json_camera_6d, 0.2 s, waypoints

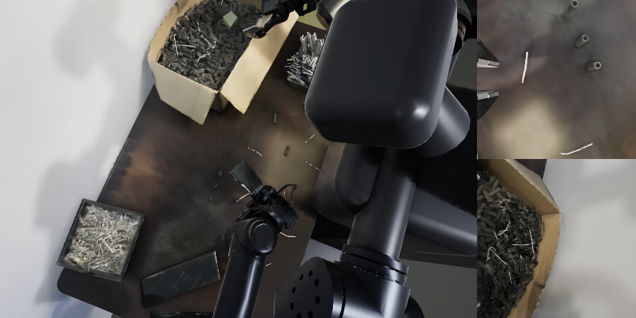R 14 -375 806, -80 5 59, 10 -97 23, 107. L 54 122 886, -15 7 99, 74 -65 16, 26. Camera 953, 0 -25 -97
{"right": {"position": [0.014, -0.375, 0.806], "rotation": [-0.586, -0.241, -0.773, 0.100, -0.969, 0.226], "gripper": 0.107}, "left": {"position": [0.054, 0.122, 0.886], "rotation": [-0.650, -0.759, -0.048, 0.745, -0.648, 0.159], "gripper": 0.026}}

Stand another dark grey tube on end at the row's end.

{"right": {"position": [0.014, -0.375, 0.806], "rotation": [-0.586, -0.241, -0.773, 0.100, -0.969, 0.226], "gripper": 0.107}, "left": {"position": [0.059, 0.127, 0.888], "rotation": [-0.580, -0.810, 0.081, 0.811, -0.566, 0.148], "gripper": 0.027}}
